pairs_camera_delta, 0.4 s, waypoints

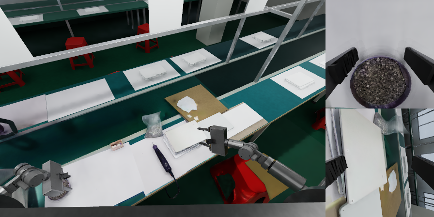R 243 178 999, -71 -8 70, -14 -96 -25, 96. L -549 434 905, 19 57 80, 46 67 -58, 71. Base. Camera 1017, 2 -66 -75

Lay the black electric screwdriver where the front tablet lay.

R: position x=+0 y=+0 z=+0 rotation rx=+0.0 ry=+0.0 rz=-0.1 | L: position x=+2 y=-16 z=-17 rotation rx=+0.4 ry=+0.0 rz=+0.1 grip=+25 | base forward=+0 left=+0 turn_left=+0.0
